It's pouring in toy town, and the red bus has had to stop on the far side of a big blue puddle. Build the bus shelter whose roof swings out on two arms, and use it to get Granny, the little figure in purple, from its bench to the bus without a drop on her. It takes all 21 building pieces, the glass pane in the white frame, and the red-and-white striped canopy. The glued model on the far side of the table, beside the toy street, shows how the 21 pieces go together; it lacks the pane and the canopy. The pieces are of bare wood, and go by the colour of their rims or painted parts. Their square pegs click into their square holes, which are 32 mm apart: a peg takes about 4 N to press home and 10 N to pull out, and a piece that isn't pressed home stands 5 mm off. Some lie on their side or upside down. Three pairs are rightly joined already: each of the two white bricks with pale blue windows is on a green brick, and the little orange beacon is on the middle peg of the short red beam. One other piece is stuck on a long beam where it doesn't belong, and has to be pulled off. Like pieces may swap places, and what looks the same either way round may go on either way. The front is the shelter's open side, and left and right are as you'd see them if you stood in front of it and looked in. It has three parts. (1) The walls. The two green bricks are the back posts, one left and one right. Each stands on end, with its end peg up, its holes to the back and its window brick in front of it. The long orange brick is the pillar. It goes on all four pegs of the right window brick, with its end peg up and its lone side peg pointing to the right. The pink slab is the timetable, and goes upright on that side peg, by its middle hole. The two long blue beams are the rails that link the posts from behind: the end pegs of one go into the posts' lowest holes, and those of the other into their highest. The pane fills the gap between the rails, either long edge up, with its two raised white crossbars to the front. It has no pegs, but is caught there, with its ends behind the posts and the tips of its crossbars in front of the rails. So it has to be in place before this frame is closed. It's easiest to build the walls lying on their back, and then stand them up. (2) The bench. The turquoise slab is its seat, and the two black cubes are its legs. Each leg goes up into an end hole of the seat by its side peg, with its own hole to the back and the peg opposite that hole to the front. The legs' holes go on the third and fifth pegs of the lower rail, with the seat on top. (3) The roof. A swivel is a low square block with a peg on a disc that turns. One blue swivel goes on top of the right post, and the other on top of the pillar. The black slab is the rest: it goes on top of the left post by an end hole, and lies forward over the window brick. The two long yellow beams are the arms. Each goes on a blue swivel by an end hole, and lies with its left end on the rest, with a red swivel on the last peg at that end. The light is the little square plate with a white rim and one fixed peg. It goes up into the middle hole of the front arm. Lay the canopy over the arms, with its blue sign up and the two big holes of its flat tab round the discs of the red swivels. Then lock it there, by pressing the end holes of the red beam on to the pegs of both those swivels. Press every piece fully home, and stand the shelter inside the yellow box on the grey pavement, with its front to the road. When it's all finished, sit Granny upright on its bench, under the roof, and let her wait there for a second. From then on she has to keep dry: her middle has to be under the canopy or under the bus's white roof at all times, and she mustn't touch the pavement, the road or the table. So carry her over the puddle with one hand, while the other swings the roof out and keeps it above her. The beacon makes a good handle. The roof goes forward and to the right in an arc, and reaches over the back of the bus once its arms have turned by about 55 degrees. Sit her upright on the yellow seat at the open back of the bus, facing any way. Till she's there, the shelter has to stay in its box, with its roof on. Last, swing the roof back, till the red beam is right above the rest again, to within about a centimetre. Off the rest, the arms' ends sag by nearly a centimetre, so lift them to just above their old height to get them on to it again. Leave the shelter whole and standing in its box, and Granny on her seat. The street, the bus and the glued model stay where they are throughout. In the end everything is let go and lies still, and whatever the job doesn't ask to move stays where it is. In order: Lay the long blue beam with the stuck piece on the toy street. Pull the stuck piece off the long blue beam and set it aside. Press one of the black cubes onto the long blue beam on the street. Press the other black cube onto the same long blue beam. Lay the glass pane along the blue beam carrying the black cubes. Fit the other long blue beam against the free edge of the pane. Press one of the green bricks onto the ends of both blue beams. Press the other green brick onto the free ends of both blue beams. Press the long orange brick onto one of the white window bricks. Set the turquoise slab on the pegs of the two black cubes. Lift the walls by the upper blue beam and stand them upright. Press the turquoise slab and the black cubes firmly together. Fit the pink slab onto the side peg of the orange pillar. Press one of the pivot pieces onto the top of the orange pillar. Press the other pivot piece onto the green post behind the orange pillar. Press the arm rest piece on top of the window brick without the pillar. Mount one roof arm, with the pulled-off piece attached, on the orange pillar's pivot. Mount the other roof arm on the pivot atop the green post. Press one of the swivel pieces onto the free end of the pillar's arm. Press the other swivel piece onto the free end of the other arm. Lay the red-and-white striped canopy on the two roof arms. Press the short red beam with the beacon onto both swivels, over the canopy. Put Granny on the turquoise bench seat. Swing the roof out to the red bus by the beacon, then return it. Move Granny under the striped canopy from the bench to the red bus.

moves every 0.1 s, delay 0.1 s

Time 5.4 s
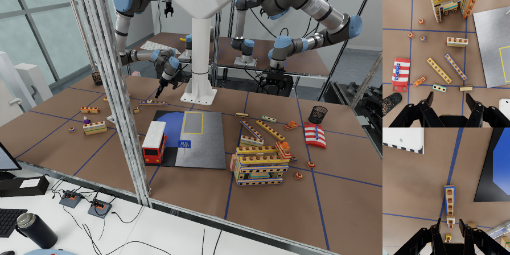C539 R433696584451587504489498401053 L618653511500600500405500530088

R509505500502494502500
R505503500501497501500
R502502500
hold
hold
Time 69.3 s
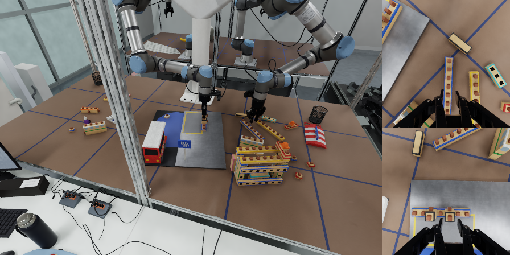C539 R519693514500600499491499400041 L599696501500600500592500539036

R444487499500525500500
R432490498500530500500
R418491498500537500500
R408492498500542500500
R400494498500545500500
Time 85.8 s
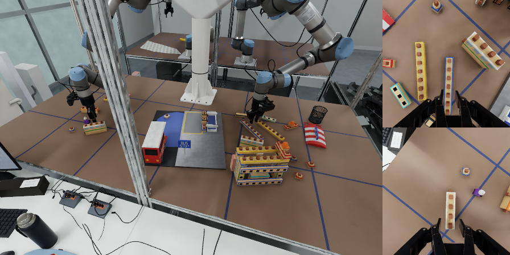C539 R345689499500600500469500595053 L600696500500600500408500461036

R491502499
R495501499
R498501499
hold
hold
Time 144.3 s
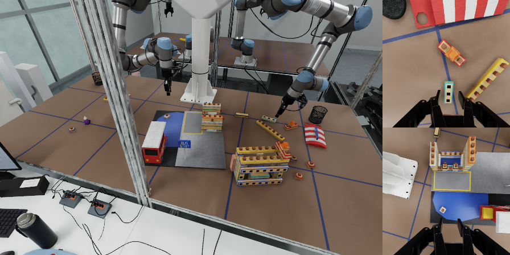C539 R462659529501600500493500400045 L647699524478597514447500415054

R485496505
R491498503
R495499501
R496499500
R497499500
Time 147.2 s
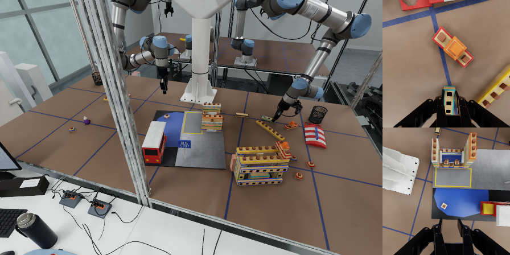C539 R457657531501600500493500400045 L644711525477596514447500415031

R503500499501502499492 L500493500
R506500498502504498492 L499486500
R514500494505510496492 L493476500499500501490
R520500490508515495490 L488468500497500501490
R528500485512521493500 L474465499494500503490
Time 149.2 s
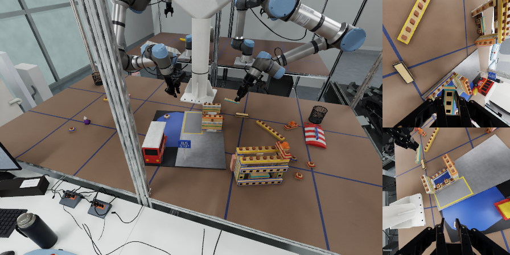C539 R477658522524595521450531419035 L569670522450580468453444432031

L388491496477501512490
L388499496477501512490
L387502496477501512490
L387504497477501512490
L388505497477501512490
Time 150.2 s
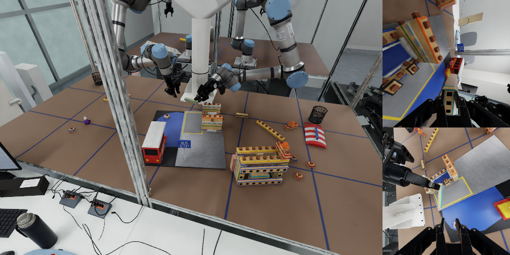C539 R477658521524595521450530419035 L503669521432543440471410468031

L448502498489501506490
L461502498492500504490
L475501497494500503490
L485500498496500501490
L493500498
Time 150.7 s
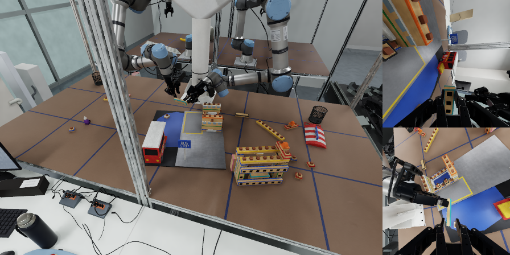C539 R477658521524595521450530419035 L488670521430532437477405478031

L497500498
L499500498
hold
hold
hold
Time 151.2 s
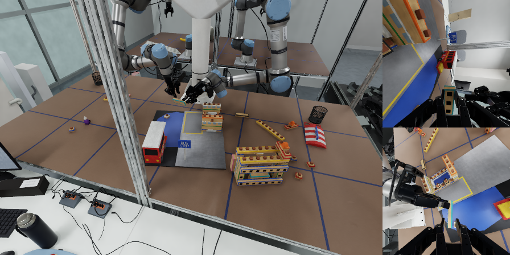C539 R477658521524595521450530419035 L487670520430531436477405479031

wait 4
R501506501
R501512501
R502522502499500501500
R502530502
R503530503
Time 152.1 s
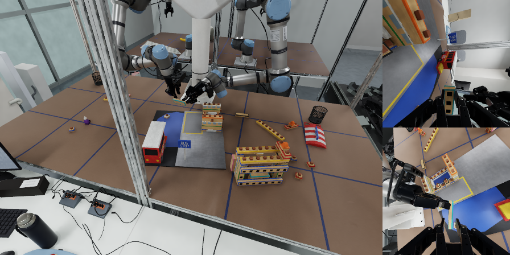C539 R477660522524595521450530419035 L487670520430531436476405480031

R503528503
R503523504
R502520504
R502517503
R502515503
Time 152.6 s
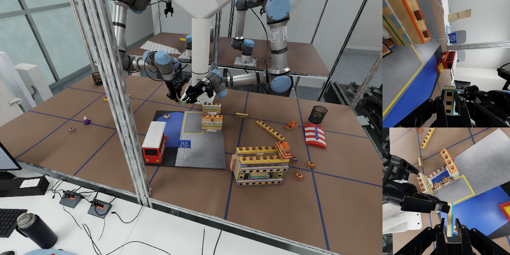C539 R478667523523595520450529419035 L487670520430531436477405479031

R501512502
R500509502
R500506501500500500464
R499504501500500500464
R499503500500500500464
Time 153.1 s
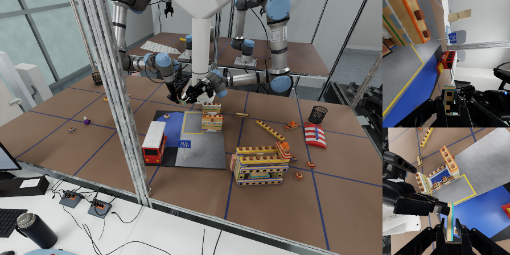C539 R479670523523595520450529419035 L487670520430531436477405479031

R499502500
R499502500500500500475
R499502500500500500484
R499501500500500500484
R499501500500500500484
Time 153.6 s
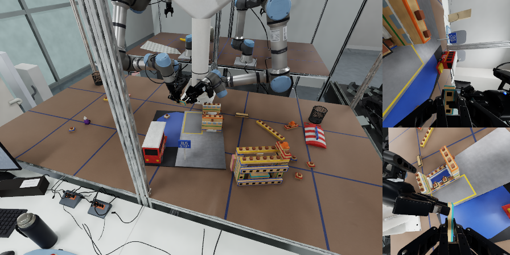C539 R479671523523595520450529419016 L487670520430531436476405479031

hold
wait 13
L500499500500500500515
L500499500500500500515
L500499500500500500515
L500499500500500500515
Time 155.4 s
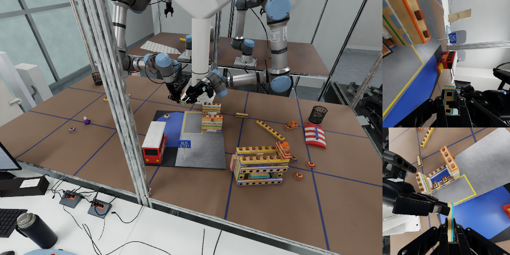C539 R479671523523595520450529418016 L487670520430531436477405479031

L500500500500500500514
hold
L501502500
L501502500
L501502500
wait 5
L504498504
L509496508
L518491517
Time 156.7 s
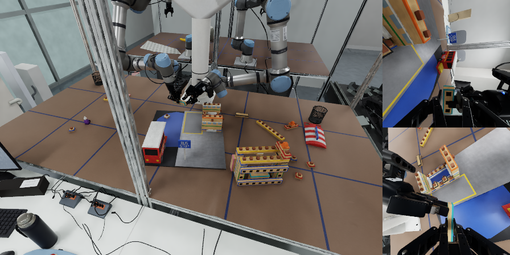C539 R479671523523595520450529419016 L487670520430531436476405479046

L526486524
L530485525499502499507
L531485524497504498507
L530487516493509495507
L529488509489513493507
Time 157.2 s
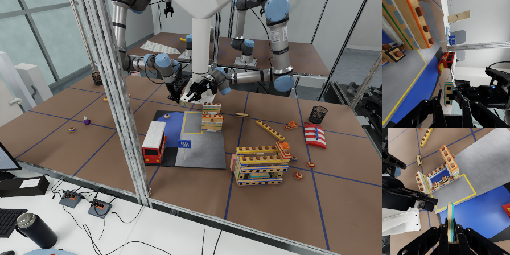C539 R479671523523595520450529419016 L494667527429531437475405481048

L531489502484520489500
L534489497479525486500
L539489494474531483500
L543490491471534481500
L545491491469537479500
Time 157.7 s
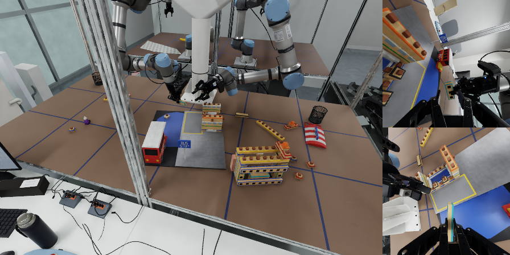C539 R479671523523595520450529419016 L504665527421531448462408504053

L547493491467538478500
R503499500500497500490 L548494491467539478500
R506499500499493500490 L549496491466540478500
R513497500498486500490 L550497491467540478500
R518497501496479500490 L551498491467540478500
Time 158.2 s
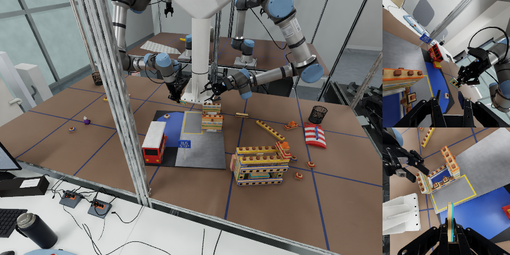C539 R480670523523595520452529417016 L518664524412536470453427550053

R528496501495469500490 L551498491467540478500
R535495501493461499490 L551498490467540478500
R542495501492454499490 L551499490467540477500
R547495501491448499490 L551499490467539478500
R550497501490445499490 L547501491469537479500
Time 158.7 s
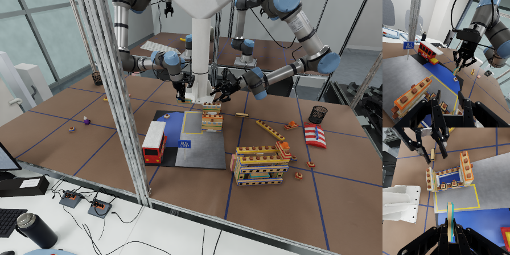C539 R488669523517596520482524404016 L533664521414551492469461587053

R552498501490443499490 L544504491471534481500
R553500501490442499490 L538513493476529483500
R554501501490442499490 L533522493479525486500
R554501500490442499490 L525540495484520489500
R554501500490442499490 L519556496487515492500
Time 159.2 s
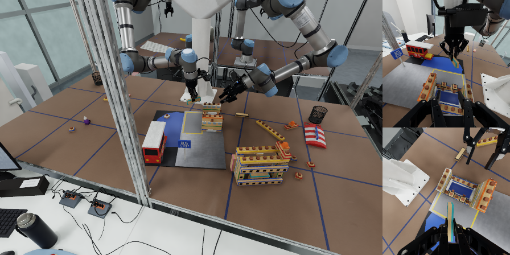C539 R504668523507598517539513409016 L545667519425566503497492600053

R554502500489441499490 L513569496492510494500
R554502500489441499490 L507574498495506497500
R552503500490444499490 L503569499497503498500
R551503500490446499490 L501563500
R545511500491453500490 L500549501
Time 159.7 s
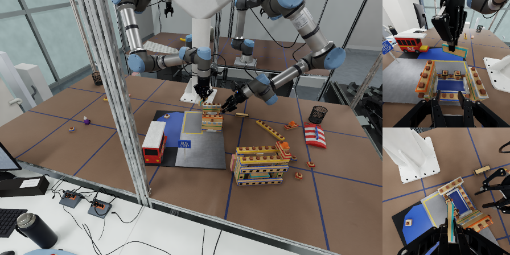C539 R520668522501600508585503447016 L549686518429571504507501600053

R540518500492458500490 L500538501
R532536501494467500490 L499524501
R525551501495473500490 L499514500
R517566501497482500490 L499507500
R511576501498488500490 L499503500
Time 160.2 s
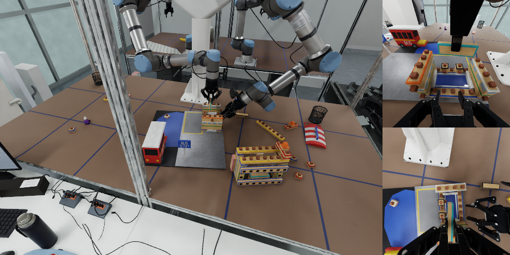C539 R531675522500600500599500485016 L550697518430571504507502600053

R504576502499494500490
R501572502500497500490
R499558503
R498546503
R498531503
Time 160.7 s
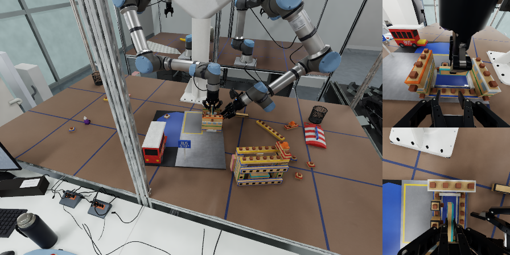C539 R533695522501600498600499493016 L549698518430571504507502600053

R498520502
R498512502
R498508502
R498506502
R498505502
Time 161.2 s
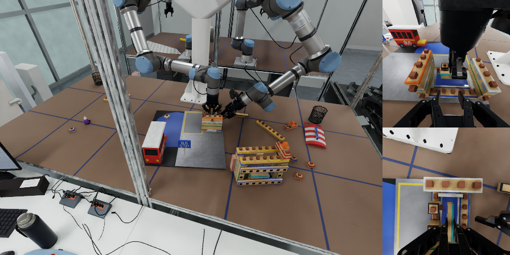C539 R533700522501600499600499493016 L549698518430571504507502600053

R498504502
R498503502
R499502501
hold
hold
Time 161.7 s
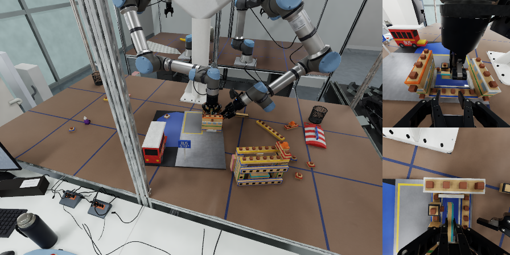C539 R533701522500600499600500493016 L549698518430571504507502600053

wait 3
L498504500501500500500
L495509500
L493512499
L492515499502500501500
L492514500
L492512500
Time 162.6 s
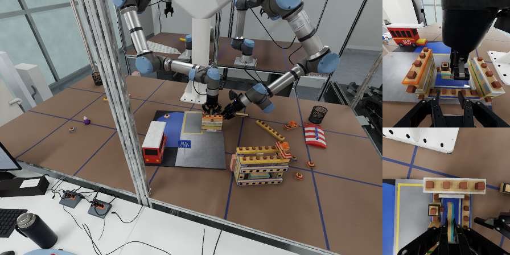C539 R533701522500600499600500493016 L548700518429571505507501600053

L492510501
L492509501
L492509501
L493508501
L493508500
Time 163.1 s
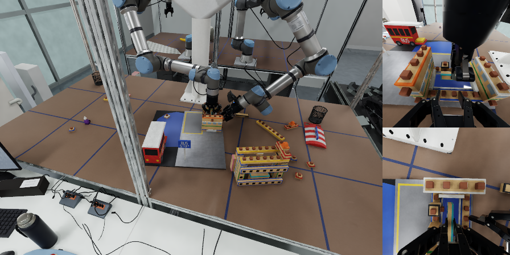C539 R533701522500600499600500493016 L546703518429570505507500600053

L494507500
L495506500
L496504500
L497503500500500500460
L498502500500500500460
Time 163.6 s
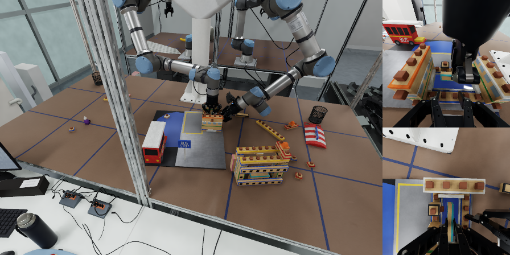C539 R533701522500600499600500493016 L544704518429570505507500600053

L499502500500500500460
hold
L500501500500500500460
L500501500500500500460
L500501501500500499460
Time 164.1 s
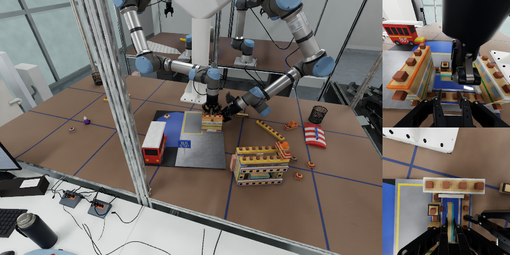C539 R533701522500600499600500493016 L544705518429570505507500600045

hold
hold
hold
hold
hold
hold
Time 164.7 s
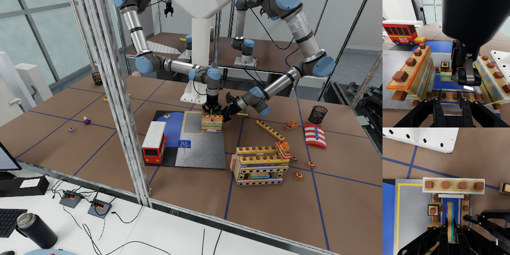C539 R533701522500600499600500493016 L544705518429570505507500600045

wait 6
R499502499
R498504498
R497505498
R495506498
R494505499
R493504500
R493504500
R494503500
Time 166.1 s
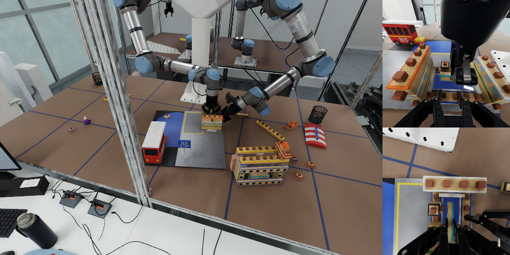C539 R532702522500600499600499493016 L544705518429570505507500600045

R496502500
R496502500
R497501500
R498501500
R498501500
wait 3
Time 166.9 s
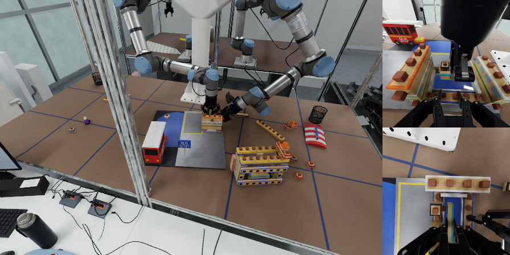C539 R531703522500600499600500493016 L544705518429570505507500600045

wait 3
R500500500
R499501500
hold
R498501500
R498500500
R498500500
R498499500
R498499500
R497499500
R497499500
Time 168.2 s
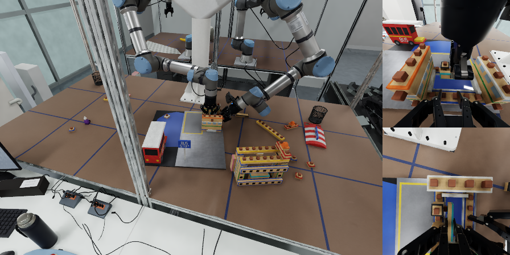C539 R530703522500600499600500493016 L544705518429570505507500600045

R497500500
R497500500
R497500500
R497500500
R497500500
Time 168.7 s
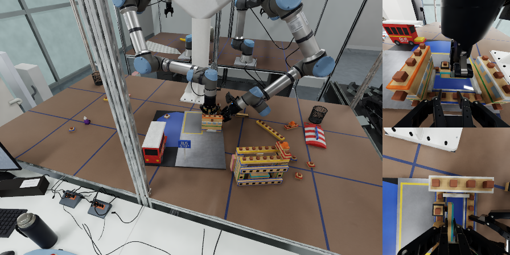C539 R529702522500600499600500493016 L544705518429570505507500600045

R497500500
R496500500
R496500500
R496500500
R500500500
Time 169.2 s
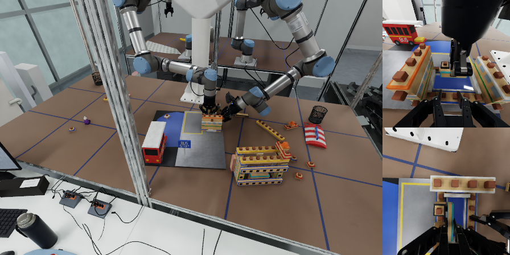C539 R528702522500600499600500493016 L544705518429570505507500600045

hold
hold
hold
R498500500500500500533
R497499501501500500533
R494499501501500500540
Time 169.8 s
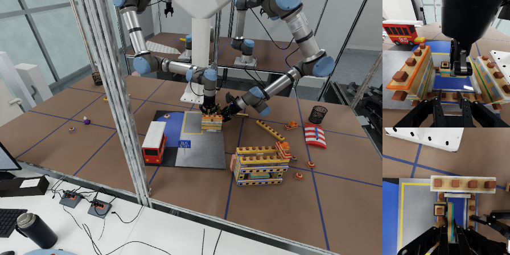C539 R528702522500600499600500493016 L544705518429570505507500600045

R491499502501500500540
R488500501500500500540
R487500501500500500535
R488503498500500500521
R489506496500500500515
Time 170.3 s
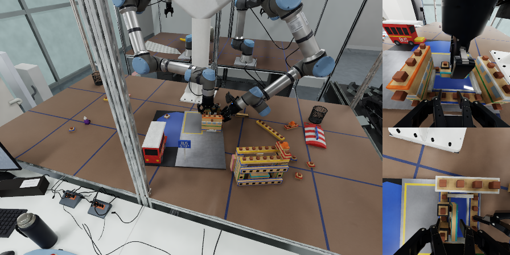C539 R526702522500600499600500493058 L543705518429570505507500600045

R492508493500500500512
R494510491
R496509492500500500460
R497507494500500500460
R499504497500500500460
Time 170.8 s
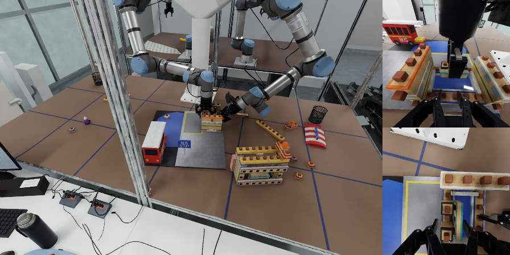C539 R523704521500600500600500493071 L543705518429570505507500600045

R501501498
R501500499500500500460
R499502499500500500460
R499501500500500500460
R499501500500500500460
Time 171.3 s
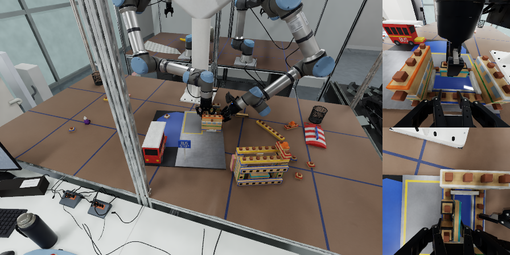C539 R523705520501600500600499493049 L543705518429570505507500600045

hold
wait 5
R499501500500500500520
R499501500500500500520
R499501500500500500520
R499501500500500500520
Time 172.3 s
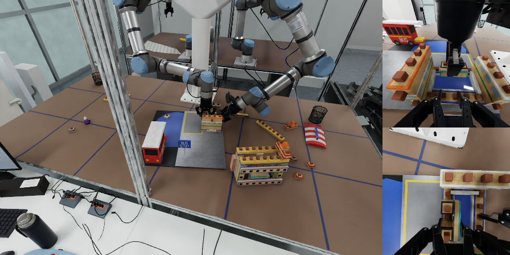C539 R523705520501600500600499493049 L543705518429570505507500600045

R499501500500500500519
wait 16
R500500503
R500500507
R500500511
R500500515
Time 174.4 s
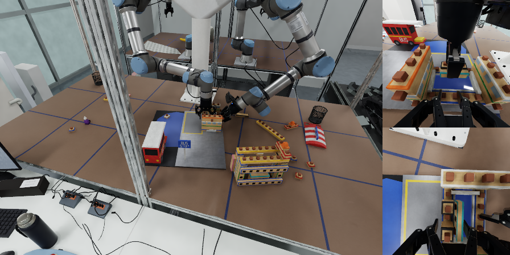C539 R523705520501600500600499493068 L543705518429570505507500600045

R501501516
R501501516
R501501512500500501460
R501500509500500501460
R500500505500500501460
